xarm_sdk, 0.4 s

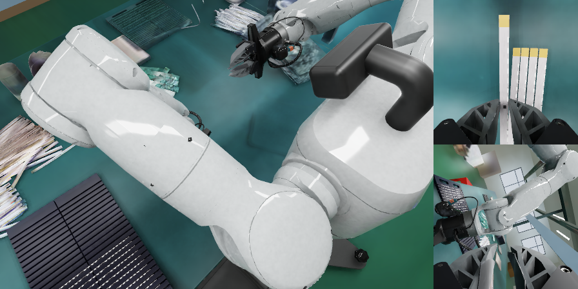R 332 -84 305, 0 100 0, 34 0 94, 19. L 306 64 40, -8 -25 -96, -5 97 -25, 8. Camera -9 310 798, 36 -36 -86, -71 -71 0
right.set_servo_cartesian([331.8, -83.6, 305.0, 90.0, -20.0, 179.8])
right.set_gripper_position(204)
left.set_servo_cartesian([305.7, 64.0, 39.5, -165.4, -5.4, -178.5])
left.set_gripper_position(91)

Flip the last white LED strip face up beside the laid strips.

right.set_servo_cartesian([332.0, -83.6, 305.0, 90.0, -20.0, 179.7])
right.set_gripper_position(194)
left.set_servo_cartesian([332.3, 113.6, 25.7, -180.3, 0.1, -180.5])
left.set_gripper_position(0)
